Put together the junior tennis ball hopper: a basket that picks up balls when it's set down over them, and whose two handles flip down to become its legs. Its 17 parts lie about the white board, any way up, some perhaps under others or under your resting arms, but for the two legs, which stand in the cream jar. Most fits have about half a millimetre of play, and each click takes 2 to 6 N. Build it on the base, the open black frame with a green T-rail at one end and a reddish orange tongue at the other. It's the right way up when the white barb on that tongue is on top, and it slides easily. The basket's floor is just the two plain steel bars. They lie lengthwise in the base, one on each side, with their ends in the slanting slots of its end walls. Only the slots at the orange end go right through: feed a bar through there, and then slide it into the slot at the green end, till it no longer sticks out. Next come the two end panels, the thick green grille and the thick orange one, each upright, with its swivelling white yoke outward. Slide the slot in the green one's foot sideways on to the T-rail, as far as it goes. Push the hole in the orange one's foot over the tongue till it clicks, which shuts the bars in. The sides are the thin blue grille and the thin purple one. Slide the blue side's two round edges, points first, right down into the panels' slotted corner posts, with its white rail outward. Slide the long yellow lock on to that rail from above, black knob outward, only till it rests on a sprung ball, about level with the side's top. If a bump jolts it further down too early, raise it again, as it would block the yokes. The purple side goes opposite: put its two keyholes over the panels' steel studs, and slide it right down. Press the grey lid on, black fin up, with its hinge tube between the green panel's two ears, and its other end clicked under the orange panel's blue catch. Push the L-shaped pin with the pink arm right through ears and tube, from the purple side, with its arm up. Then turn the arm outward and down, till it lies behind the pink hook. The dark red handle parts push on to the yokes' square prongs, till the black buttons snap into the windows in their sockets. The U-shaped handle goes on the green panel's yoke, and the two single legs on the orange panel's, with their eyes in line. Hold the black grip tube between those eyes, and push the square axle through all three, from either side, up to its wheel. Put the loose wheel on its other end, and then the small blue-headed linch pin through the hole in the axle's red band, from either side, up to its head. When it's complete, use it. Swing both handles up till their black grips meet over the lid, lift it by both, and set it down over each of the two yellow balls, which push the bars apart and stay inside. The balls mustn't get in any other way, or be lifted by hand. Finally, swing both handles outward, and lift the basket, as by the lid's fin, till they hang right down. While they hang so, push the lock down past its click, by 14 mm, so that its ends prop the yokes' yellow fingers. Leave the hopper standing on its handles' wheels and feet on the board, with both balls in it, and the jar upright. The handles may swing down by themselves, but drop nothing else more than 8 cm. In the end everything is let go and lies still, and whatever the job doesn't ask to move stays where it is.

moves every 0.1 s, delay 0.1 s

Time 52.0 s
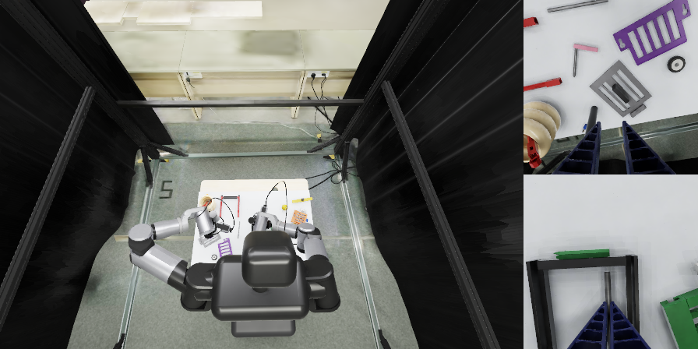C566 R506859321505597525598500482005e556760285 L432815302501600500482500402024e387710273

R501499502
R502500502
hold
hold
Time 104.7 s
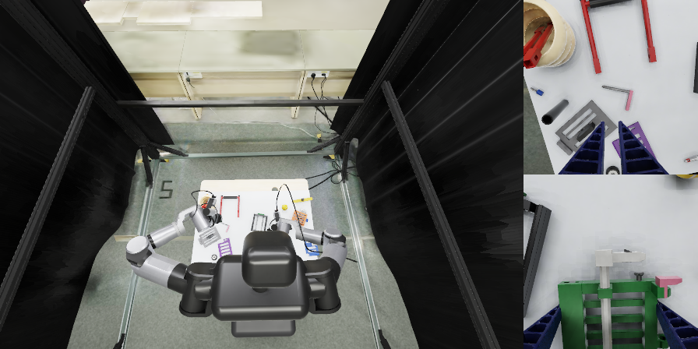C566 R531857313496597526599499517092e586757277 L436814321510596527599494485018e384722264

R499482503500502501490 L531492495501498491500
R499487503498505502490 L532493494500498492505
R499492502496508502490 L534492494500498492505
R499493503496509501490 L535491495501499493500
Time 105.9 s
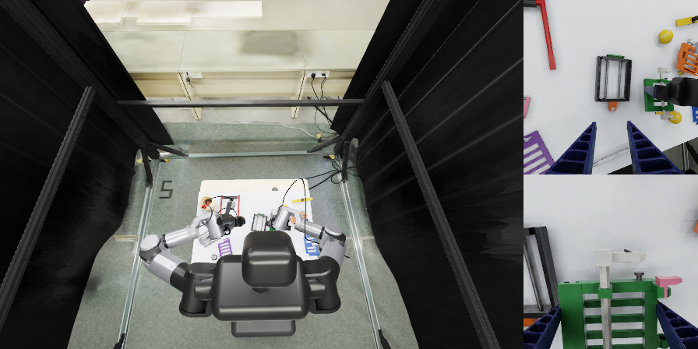C566 R529849312497600506598504480092e583755281 L477803315539587532592461494033e391737267

R495494503495511502490e494504500 L529494494500498491500
R494494502493513502490 L523501499500499493500
R493493499491516503490 L521508502500499494500
R493491501491517503490 L514512503e511518496
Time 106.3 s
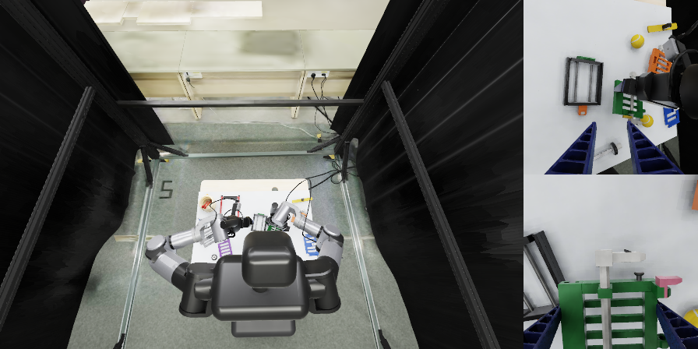C566 R526847312494600496592504462092e581756282 L489802314548581533587450496033e395743267

R492491502491517503490 L508512503e510514498
R491491502491517503490 L503507503
R491490502491517503490 L500503501
R490489502491517503490
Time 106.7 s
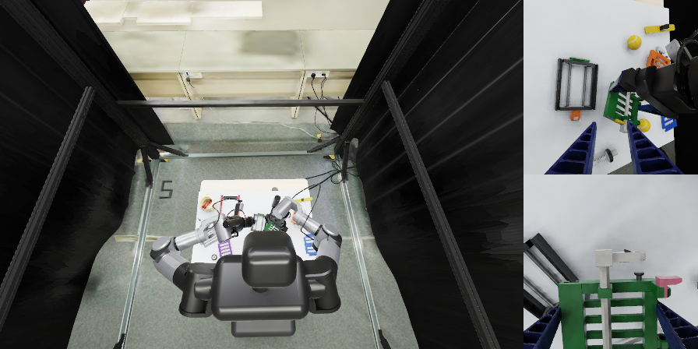C566 R523843311489598485580500440092e578756283 L492805315549580534586449496033e398748267

R490489502491517503490
R490489502491517503490
R490489501491517502490
R489489501491517503490
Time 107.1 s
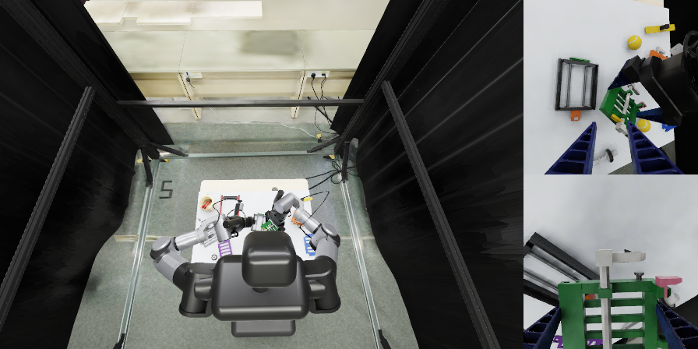C566 R519840311480595475563492422092e576756284 L492806315549580534586449496033e398748267

R489489501491517503490
R490490501491517503490
R490490500491517503490
R490490500491517503490
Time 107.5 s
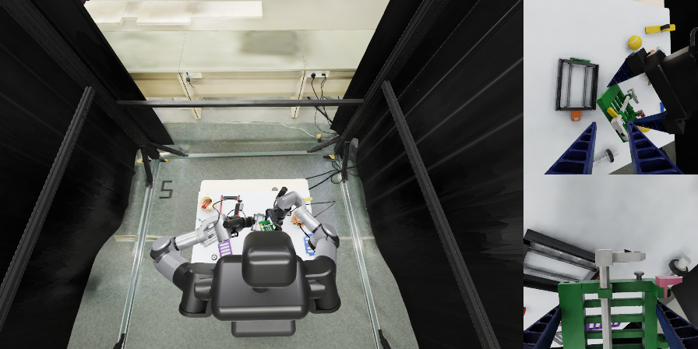C566 R515836311470590469542483411092e575757284 L492806315549580534586449496033e398748267

R490490500491516503490
R490490500490517503490
R490489500490517504490
R490490499491517504490
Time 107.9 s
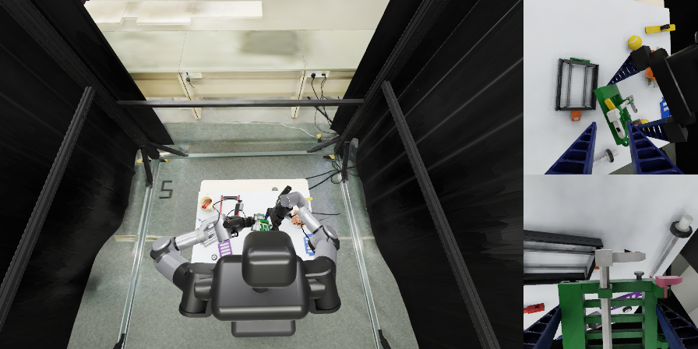C566 R511832311459584465520471406092e576758282 L492806315549580534586449496033e398748267

R490490500491517503490
R491490501491516503490
R492490502491516503490
R493491501491517503490e502509485
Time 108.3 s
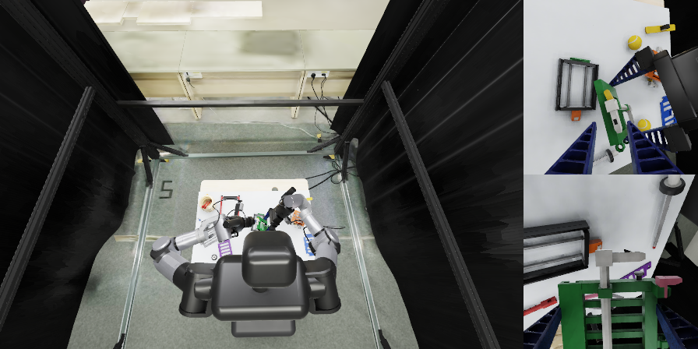C566 R507828310448578465499459409092e577760279 L492806315549580534586449496033e398748267

R493492501491517504490e502510483
R492492500491517504490
R493492501492516503490
R496494501495509502490
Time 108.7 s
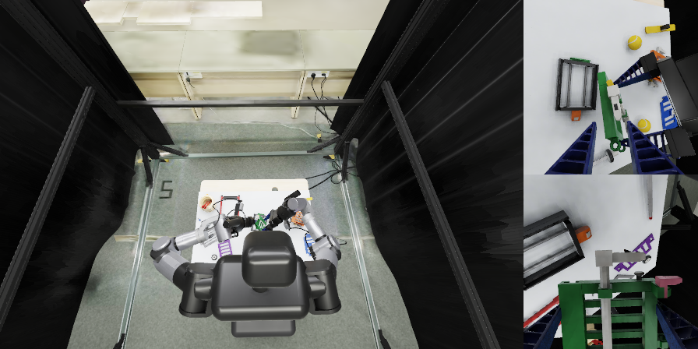C566 R504826310437571470479446418092e578764273 L492806315549580534586449496033e398748267

R497495501495509502490
R496494501493512503490
R497495500495510503490
R496495501494512502490
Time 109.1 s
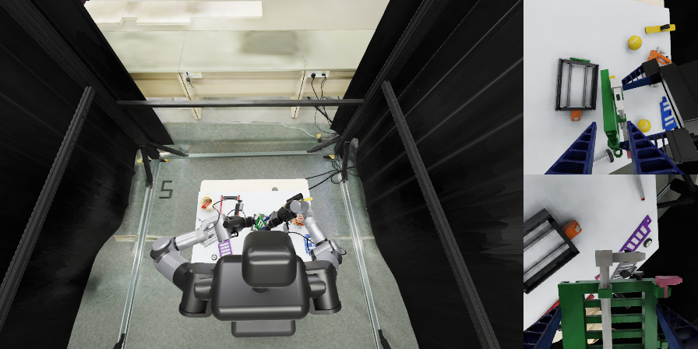C566 R503824310431567473468439427092e580765268 L492806315549580534586449496033e398748267

R496494501492516503490
R497496501493513503490
R498497501495510502490
R498496502498505501490
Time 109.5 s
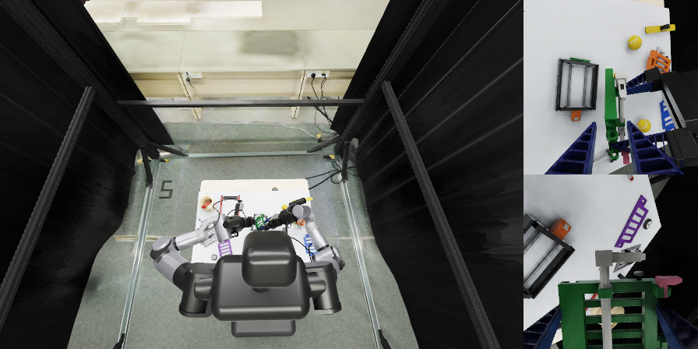C566 R502823310426564479458432440092e581767262 L492806315549580534586449496033e398748267

R499498500
R499498501
R500498501
R500498501
R500498501
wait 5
L501502501
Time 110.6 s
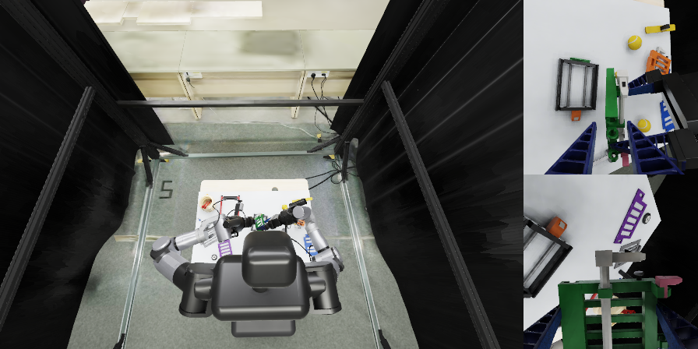C566 R501822310424563482456431443092e581768261 L492806315549580534586449496033e398748267

L502504502
L502503501
L502502502
L503503502
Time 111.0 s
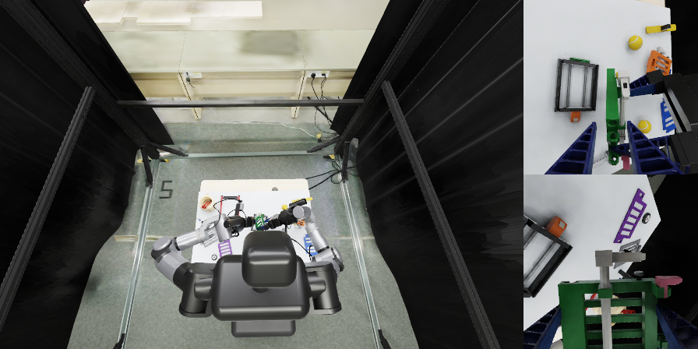C566 R501822310424563482456431443092e581768261 L493807316549580534586449497033e399749267

L503504503
L502502502
L502502502
L503503502
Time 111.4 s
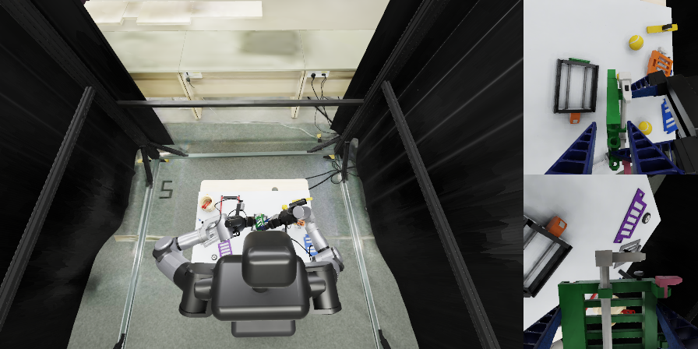C566 R501822310424563482456431443092e581768261 L494809316549581534586449497033e400749267

L503503503
L502501502
L502502502
L503503502
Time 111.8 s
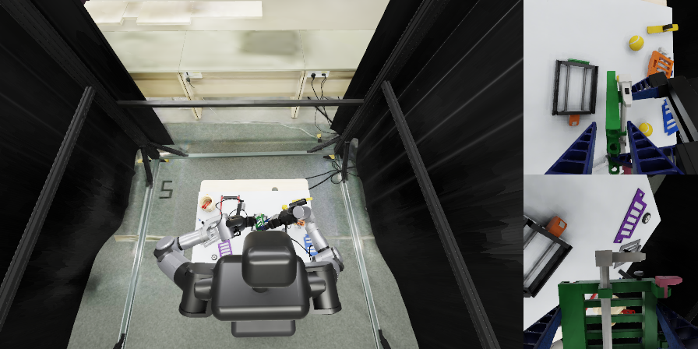C566 R501822310424563482456431443092e581768261 L494810317549580534586449497033e401750267

L503504503
L502502502
L502502502
L503502503
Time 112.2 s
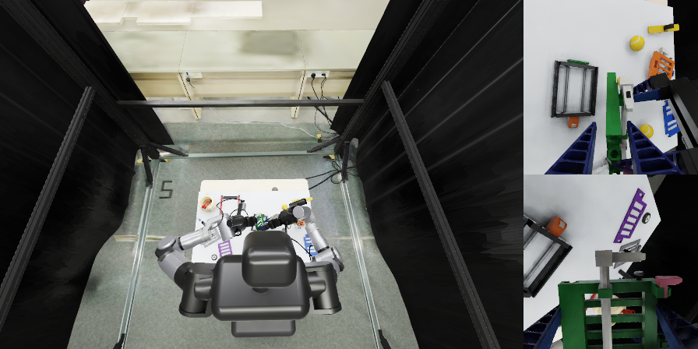C566 R501822310424563482456431443092e581768261 L495811317549581534586449497033e402751268

L503503503
L502502502
L502502502
L502503503
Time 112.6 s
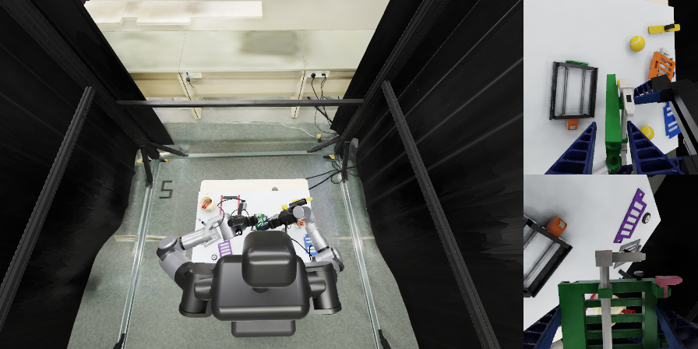C566 R501822310424563482456431443092e581768261 L496813318549581534586449497033e403752268

L502502503
L502502502
L503502502
L502501502
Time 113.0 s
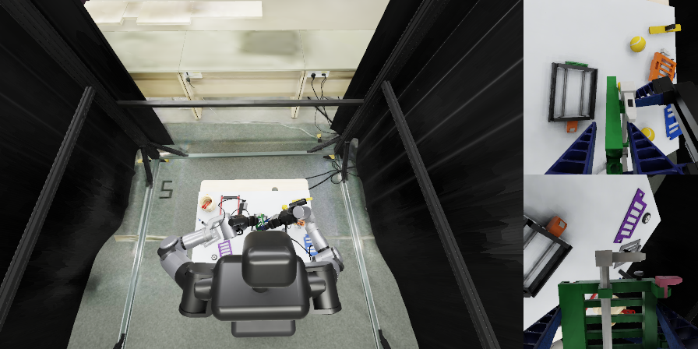C566 R501822310424563482456431443092e581768261 L497814318549581534586449497033e403753268

hold
hold
hold
hold
hold
L500499500
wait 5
L500499500500500500467
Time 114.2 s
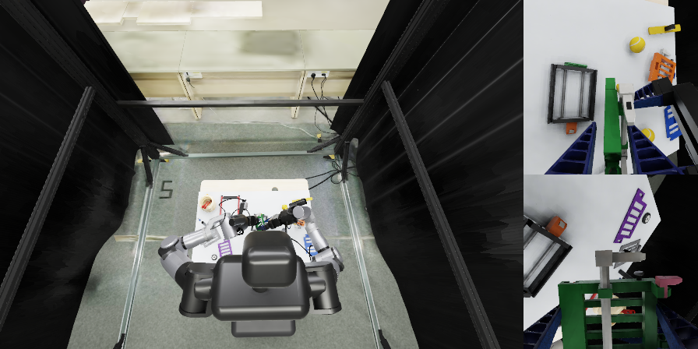C566 R501822310424563482456431443092e581768261 L497814319549580534586449496033e404753269

L500499500500500500467
L500500500500500500481
L500500500500500500488
L500500500500500500488
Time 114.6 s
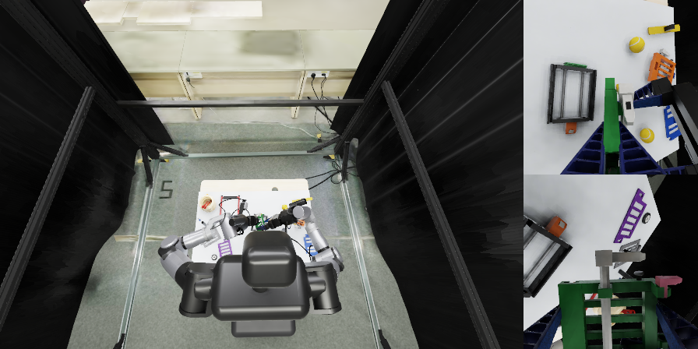C566 R501822310424563482456430443092e581768261 L497814319549580534586449496014e404753269

L500500500500500500488
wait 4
R500500500500500500514
R500500500500500500513
R500500500500500500511
hold
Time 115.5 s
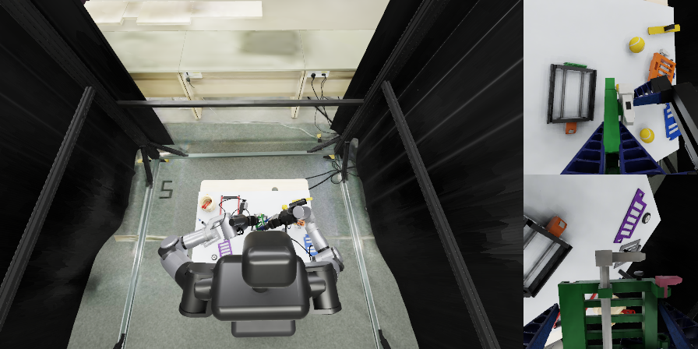C566 R501822310424563482456430443102e581768261 L497814319549580534586449496014e404753269

hold
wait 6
R509493502
R518485504
R523483506 L499501501498497500490
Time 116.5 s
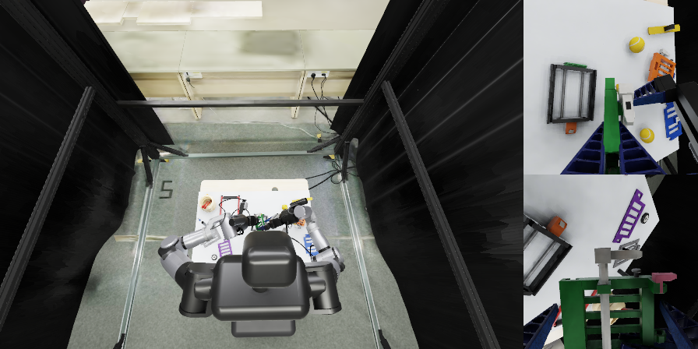C566 R503820311424562481457430443103e583767261 L497814319549580534586449496014e404753269

R522483505 L498502502496494500490
R513490503 L497505504493489500490
R504497501 L495507506490486500490
L494508508490486501490
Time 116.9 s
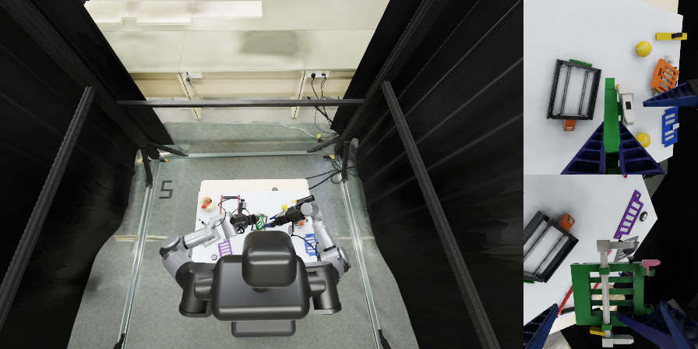C566 R510815313424563482456431443103e587765261 L497815320546582533586449507014e405754269

L492509510490485501490
L492510511490485500490
L491512513489485501490
L490513514489485501490
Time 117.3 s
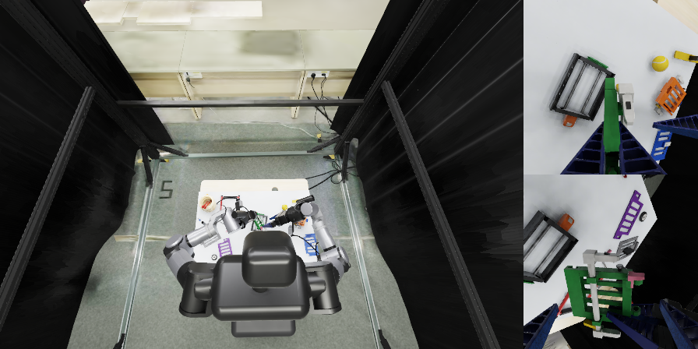C566 R510815313424563482456431443103e587765261 L493819323538588529580453537014e409756271

L490513515490486501490
L489514514490485501490
L489513515490485500490e513506504
R500501499501497500484 L489514515489485500490
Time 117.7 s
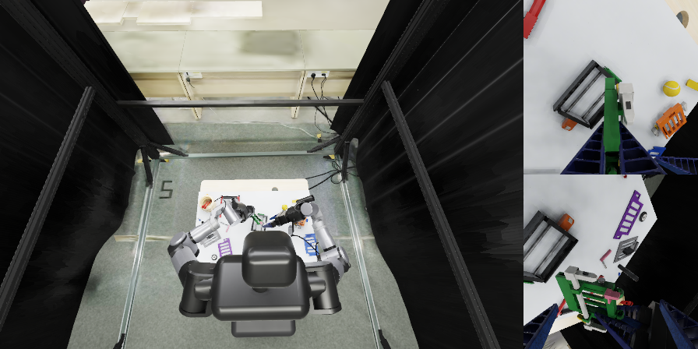C566 R510815313424563482456431443103e587765262 L488825329533592522570461559014e414757274

R500502499503494499484 L488515514489485501490
R499503500506489497473 L489514514490485501490
R500504500508485495481 L489514514490485501490
R500505500509484495473 L490513513489485501490
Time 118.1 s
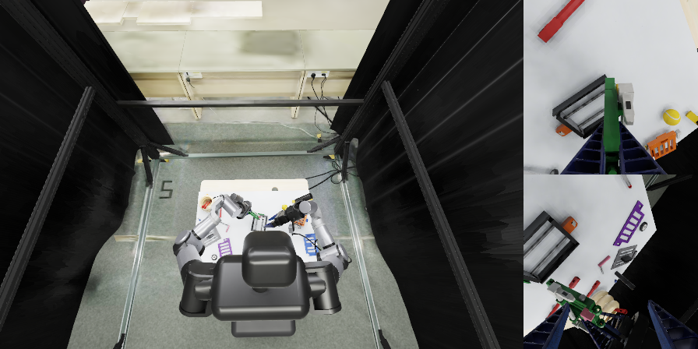C566 R510816312428566477462435434076e586764265 L484831335528595515555471578014e419758277

R500506500509484496482 L490512513489485501490
R500508499509484496473 L491511512489485500490
R499508499509485495481 L492510510489485500490
R498508499509484495473 L493509508489485501490
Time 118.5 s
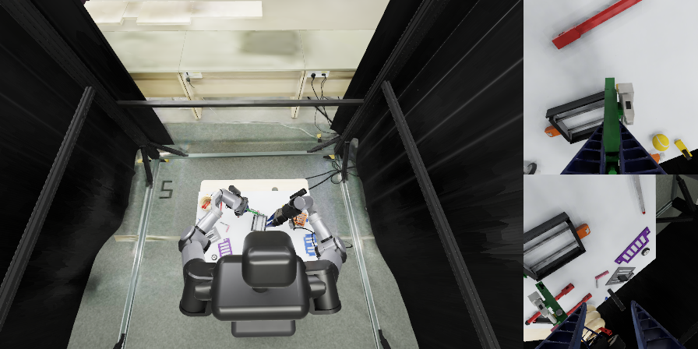C566 R511818312438573471476447419042e584761272 L480835339526596505536485592014e426757282

R498507499509484496482 L494507507489485501490
R498508499508484496490 L496505504492488501490
R498510498508484495500 L497503503494492501490
R498510499509484495500 L499502500497496500490
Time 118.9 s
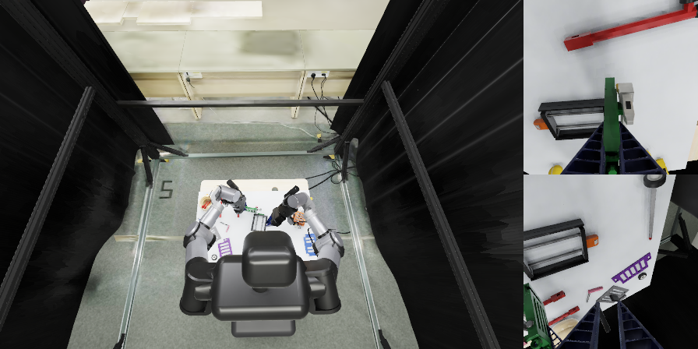C566 R510822311450580468493459409020e581760277 L477838342525597497518498598014e431754286

R498510498509484496500 L500500501
R498510498509484496500
R498510498509484496500
R498510498509484496500
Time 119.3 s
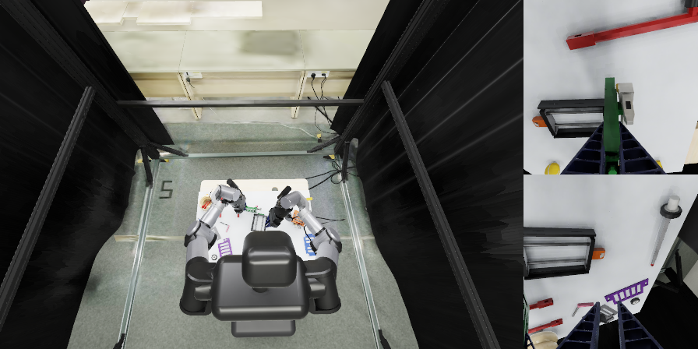C566 R510826310463587469513471405020e578758281 L477838342526597496516499599014e432754287

R498510499509484496500
R497510499509484496500
R497510499509484496500
R497510498509483496500
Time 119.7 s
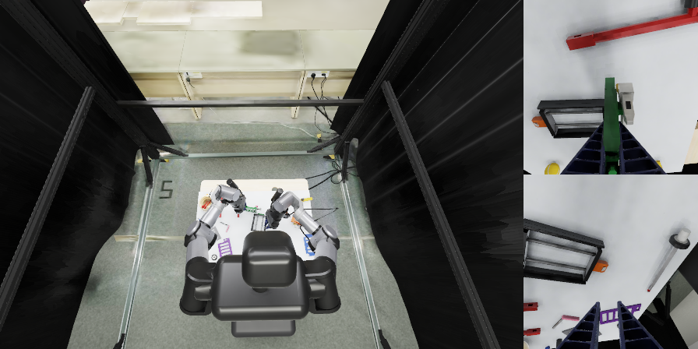C566 R510830309474593473533482407020e575758283 L477838342526597496516499599014e432754287

R497510499509483496500
R497510499509484496500
R498510499509484496500
R497510498509483496500
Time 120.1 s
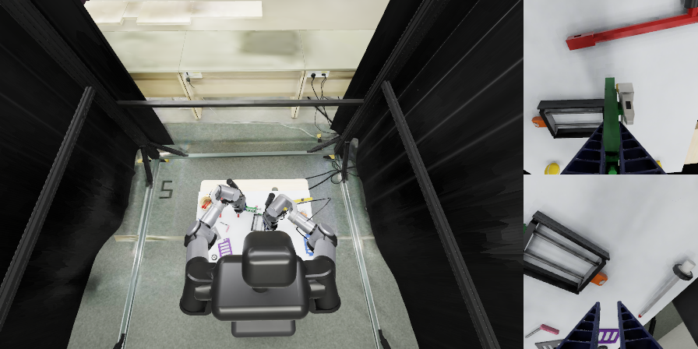C566 R510835309485597481553491416020e572758284 L477838342526597497516499599014e432754287

R497510499509484496500
R497509499509484496500
R497508499509483496500
R496508499509483496500
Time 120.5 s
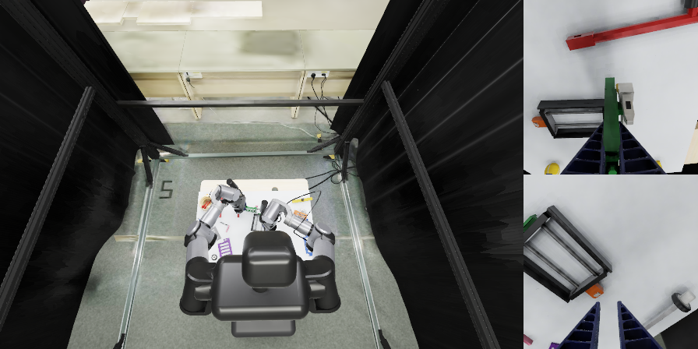C566 R510839308494599491571498429020e570758284 L477838342526597497516499599014e432754287

R497508499509484496500
R497507499509484496500
R497506499509483496500
R497506499509483496500
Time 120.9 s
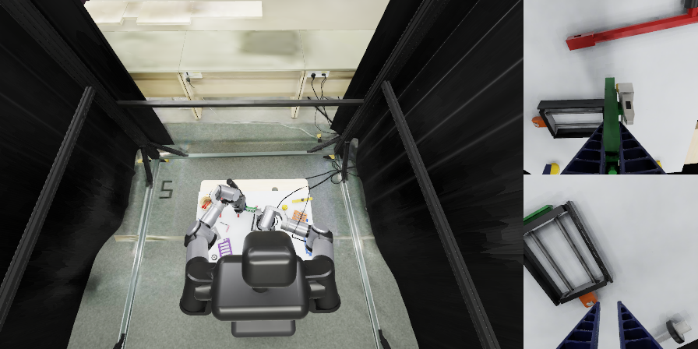C566 R510842308500600502583501445020e569758284 L477838342526597497516499599014e432754287

R497506499509483496500
R497505499509483496500
R497504500509484496500
R497505500507486496500
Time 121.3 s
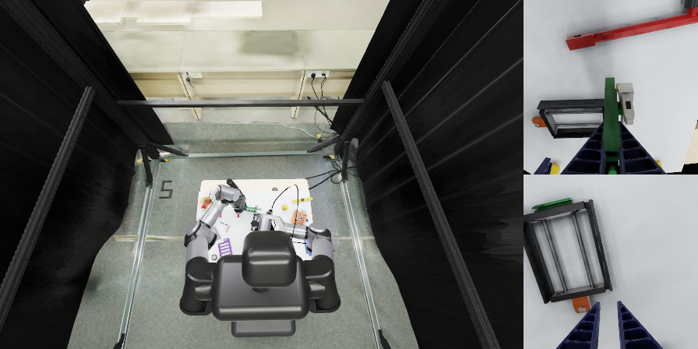C566 R509845308504598518595502469020e568759284 L477838342526597497516499599014e432754287

R497506501505489497500
R498505502504492498500
R500505502502496499500
R499505502
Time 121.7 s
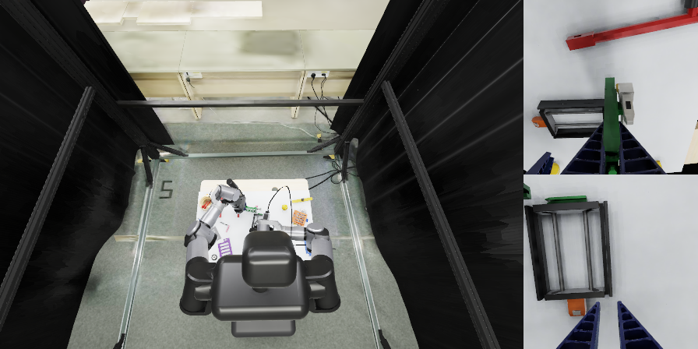C566 R509847308505597525598500482020e567759284 L477838342526597497516499599014e432754287

R499505503
R499506502
R500504501
R500502500
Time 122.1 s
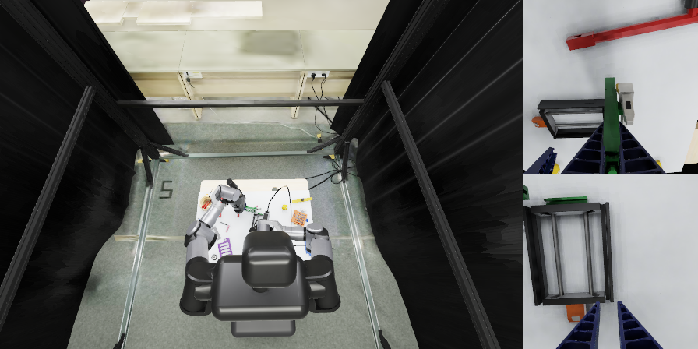C566 R509849309505597525598500482020e566759284 L477838342526597496516499599014e432754287

hold
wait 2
R499503501
R499505501
R500507501
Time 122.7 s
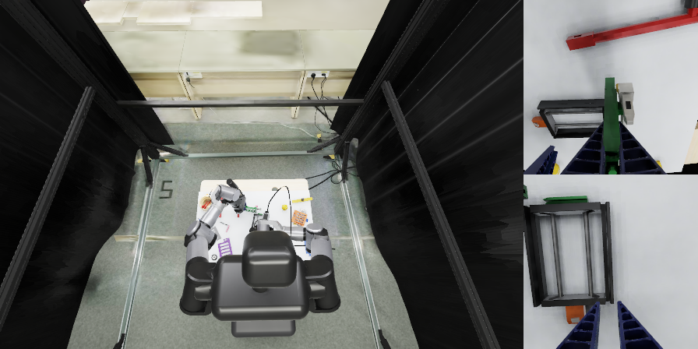C566 R509850309505597525598500483020e566759284 L477838342526597496516499599014e432754287

R500507502
R500505501
R500505501
R500507501
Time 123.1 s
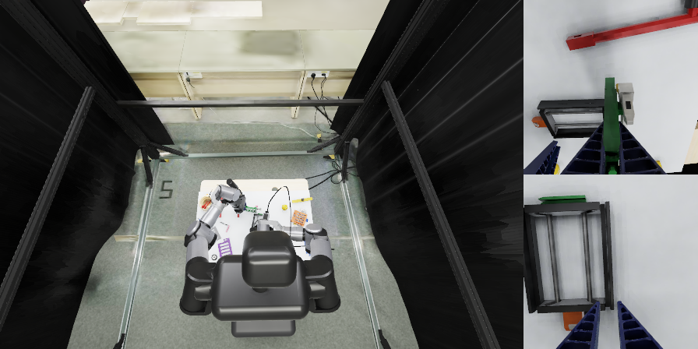C566 R509853310505597525598500483020e565760283 L477838342526597496516499599014e432754287

R500506502
R500505502
R500506502
R501505501
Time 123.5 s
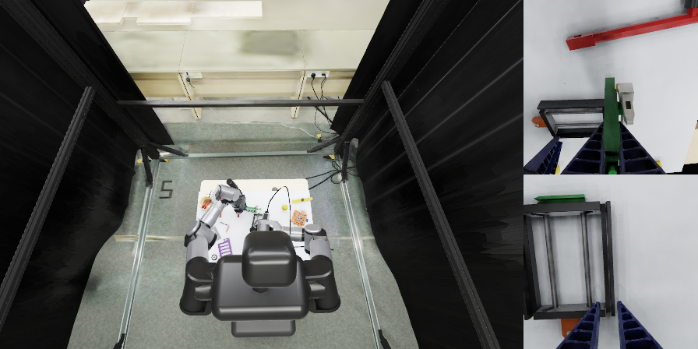C566 R509855310505597525598500483020e564760283 L477838342526597496516499599014e432754287

R501505501
R500506502
R500506501
R500506501
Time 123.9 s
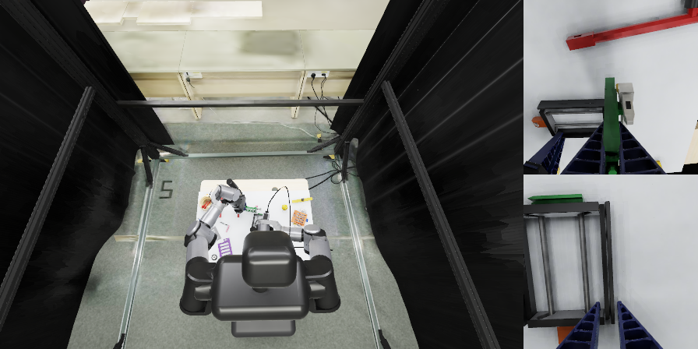C566 R509857311505597525598500483020e564761283 L477838342526597496516499599014e432754287

R500506501
R500505502
R500505501
R500503500
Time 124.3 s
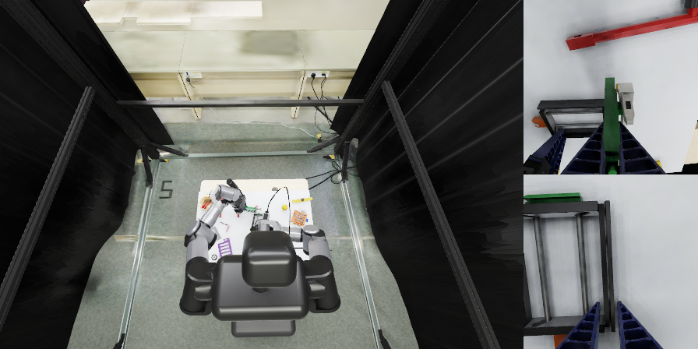C566 R509859311505597525598500483020e563761282 L477838342526597496516499599014e432754287

R500501500
hold
R500500500
hold
hold
hold
hold
R500499500
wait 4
R500500500500500500482
R500500500500500500482
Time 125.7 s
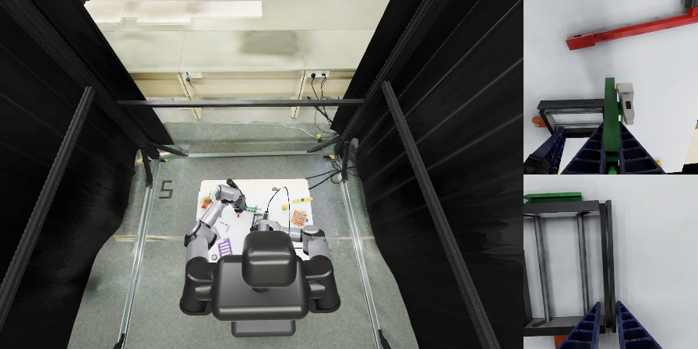C566 R509859311505597525599500483019e562761282 L477838342526597496516499599014e432754287

R500500500500500500492
R500500500500500500491
R500500500500500500491
hold
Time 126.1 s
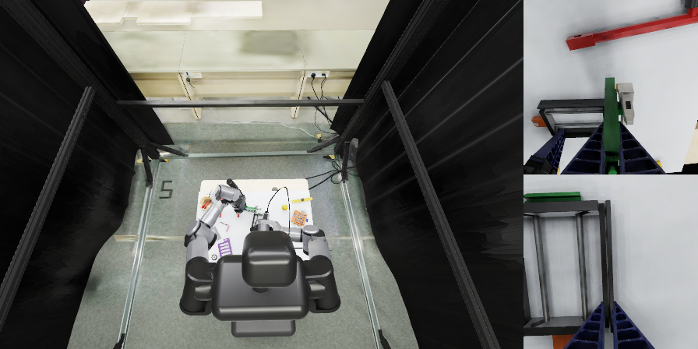C566 R509859311505597525599500483010e562761282 L477838342526597496516499599014e432754287

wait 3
L501502500
L501504500
L500507500
L500509500
L500507500
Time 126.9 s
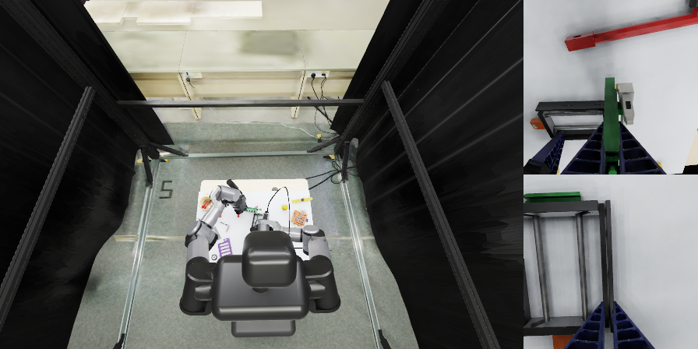C566 R509859311505597525599500483010e562761282 L478840342526596496516499599014e433754287

L500505501
L499505502
L499506501
L499505501
